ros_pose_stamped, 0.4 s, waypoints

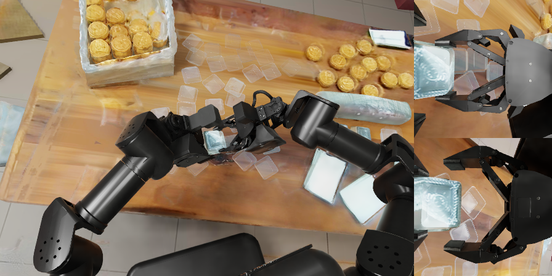R 451 -154 117, 12 70 -71, 98 -17 0, 62. L 457 -125 119, -12 -70 -71, -99 17 0, 98. Camera 204 145 990, 28 -28 -92, -39 -91 16
right_pose: {position: {x: 0.4511, y: -0.1545, z: 0.1172}, orientation: {x: -0.709, y: -0.593, z: -0.291, w: 0.247}}
right_gripper: {position: 0.0615}
left_pose: {position: {x: 0.4568, y: -0.1246, z: 0.1193}, orientation: {x: 0.595, y: -0.706, z: 0.246, w: 0.294}}
left_gripper: {position: 0.0978}

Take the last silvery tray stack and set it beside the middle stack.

right_pose: {position: {x: 0.4450, y: -0.2097, z: 0.1142}, orientation: {x: -0.731, y: -0.565, z: -0.302, w: 0.235}}
right_gripper: {position: 0.0211}
left_pose: {position: {x: 0.4644, y: -0.0809, z: 0.1386}, orientation: {x: 0.595, y: -0.706, z: 0.246, w: 0.294}}
left_gripper: {position: 0.0981}
